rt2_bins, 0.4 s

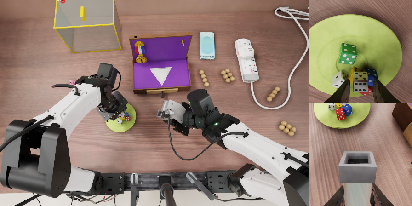R 228 -14 75, 23 66 -72, 94 -34 -1, 22. L 260 170 48, -4 -16 -99, 66 -74 10, 25. Camera 63 33 785, 30 0 -95, -1 -100 -1

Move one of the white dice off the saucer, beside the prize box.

0 128 128 128 128 128 128 225 128 128 127 128 129 128 191
